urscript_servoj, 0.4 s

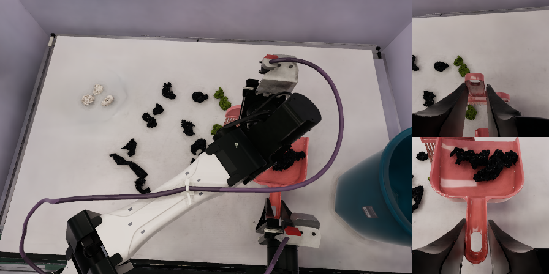R joints 72 55 26 -11 72 40, 211 -152 161, 98 -7 -19, -8 -100 -3, 25. L joints -55 128 125 -30 -46 -25, 435 -101 236, 92 -5 -39, -6 -100 -1, 21. Camera 147 2 763, 34 1 -94, 4 -100 1
servoj([1.2626, 0.9587, 0.4578, -0.1961, 1.2540, 0.7037]) # right
rq_move(178) # right
servoj([-0.9600, 2.2328, 2.1758, -0.5273, -0.7954, -0.4327]) # left
rq_move(191) # left

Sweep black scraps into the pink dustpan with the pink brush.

servoj([1.1432, 0.7130, 0.5381, -0.2506, 1.0716, 0.3632]) # right
rq_move(255) # right
servoj([-0.8807, 2.1443, 2.0141, -0.4555, -0.7731, -0.4446]) # left
rq_move(255) # left
